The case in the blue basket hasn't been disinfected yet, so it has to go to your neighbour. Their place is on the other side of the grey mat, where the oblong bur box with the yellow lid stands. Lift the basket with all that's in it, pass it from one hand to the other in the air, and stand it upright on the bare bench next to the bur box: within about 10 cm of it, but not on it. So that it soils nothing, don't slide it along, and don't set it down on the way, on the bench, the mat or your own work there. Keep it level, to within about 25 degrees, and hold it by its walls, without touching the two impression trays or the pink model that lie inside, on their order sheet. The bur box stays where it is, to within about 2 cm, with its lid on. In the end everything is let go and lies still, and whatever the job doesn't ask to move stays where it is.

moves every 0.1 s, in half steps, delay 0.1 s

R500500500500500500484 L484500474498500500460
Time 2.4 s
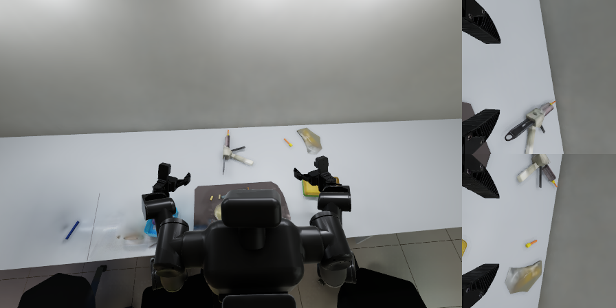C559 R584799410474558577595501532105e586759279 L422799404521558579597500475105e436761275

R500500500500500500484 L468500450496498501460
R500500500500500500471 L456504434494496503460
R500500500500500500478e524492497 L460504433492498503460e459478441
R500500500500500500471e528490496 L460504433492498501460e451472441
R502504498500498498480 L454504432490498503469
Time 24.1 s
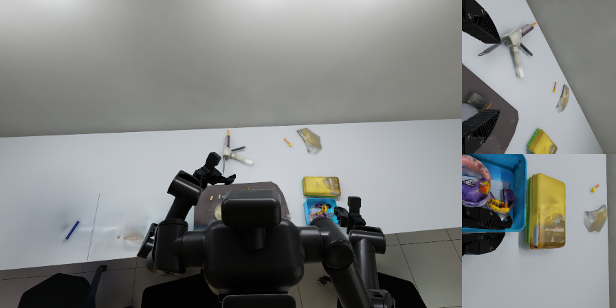C559 R627824359501577564600500498005e599740246 L487784399553563557574500432105e422757292

R500502500500500500522
R500502498500500500508
hold
hold
hold
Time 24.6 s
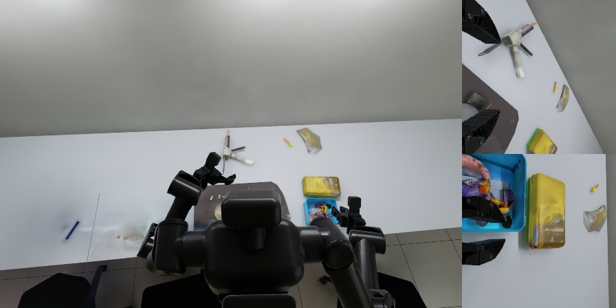C559 R627824359501577564600500498028e599739245 L487784399553563557574500432105e422757292

hold
R501474490
R501446482
R502434475500500500540
R502436473500500500540
R502444473500500500540
R502448475502500498540
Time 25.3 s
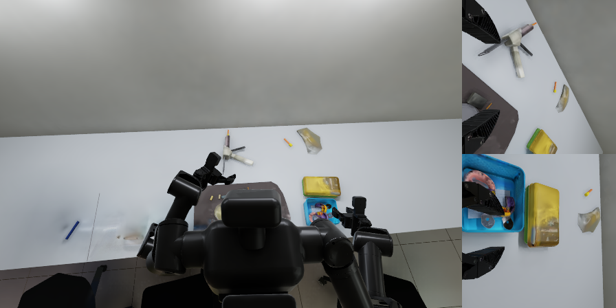C559 R626812354501577564600500498061e599734240 L487784399553563557574500432105e422757292

R502470486500502498538
R501488494500502500527
R500496500500500500514
hold
hold
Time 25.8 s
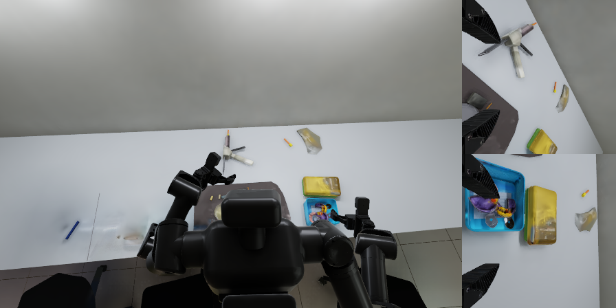C559 R626807351502577564600499498105e598732237 L487784399553563557574500432105e422757292

hold
hold
hold
hold
hold
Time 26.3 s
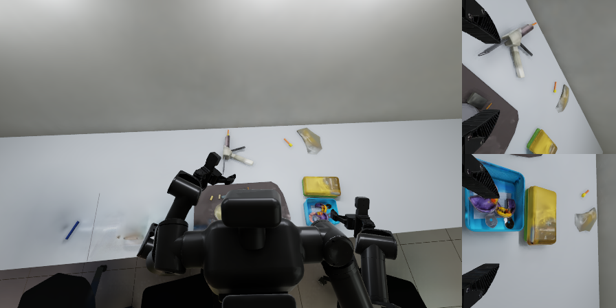C559 R626807352502577564600499498105e598732237 L487784399553563557574500432105e422757292

hold
hold
hold
hold
hold
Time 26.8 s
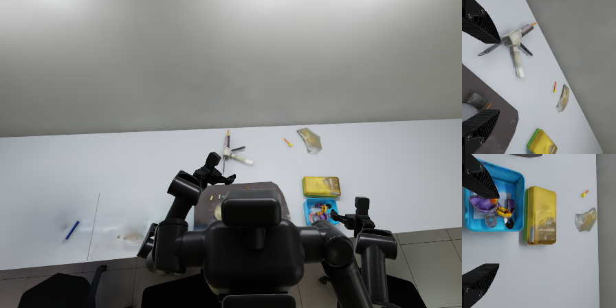C559 R626807352502577564600499498105e598732237 L487784399553563557574500432105e422757292

hold
hold
hold
hold
hold
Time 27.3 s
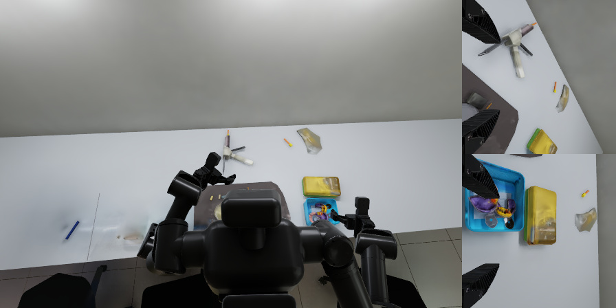C559 R626807352502577564600499498105e598732237 L487784399553563557574500432105e422757292

done
